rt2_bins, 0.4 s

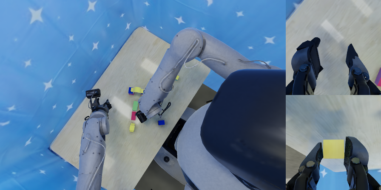R 257 -55 69, -9 -24 -97, 93 -36 0, 35. L 513 118 125, 41 -40 -82, -70 -72 0, 39. Camera 260 88 1032, 10 -14 -98, -82 -57 0

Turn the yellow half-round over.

0 121 144 116 102 138 143 203 128 128 128 128 128 128 174
